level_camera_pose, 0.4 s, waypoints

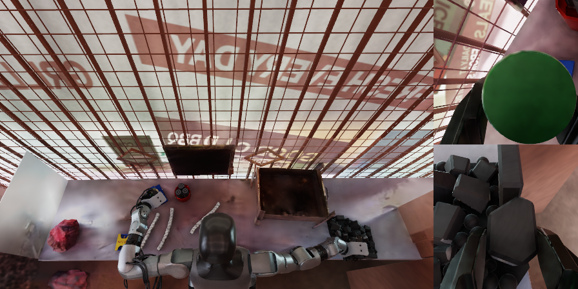R 605 1149 145, 77 62 -13, -17 0 -99, 38. L -316 1063 399, 10 63 77, 50 64 -58, 43. Camera 1191, -1 84 54, 100 2 0
R651787286577562487483500401038 L421766350510563577550564442043

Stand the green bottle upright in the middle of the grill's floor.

R651787286577562487484500401051 L421765349510563577549564441000
